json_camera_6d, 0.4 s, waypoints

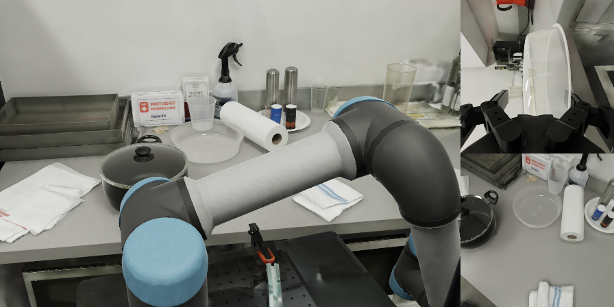R 562 119 1169, 51 -25 83, -10 94 34, 85. Camera 734, 0 -88 -47
{"arm": {"position": [0.562, 0.119, 1.169], "rotation": [0.857, 0.253, -0.450, -0.098, 0.936, 0.339], "gripper": 0.085}}

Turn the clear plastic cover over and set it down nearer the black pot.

{"arm": {"position": [0.565, 0.085, 1.155], "rotation": [0.863, 0.244, -0.442, -0.053, 0.915, 0.401], "gripper": 0.084}}
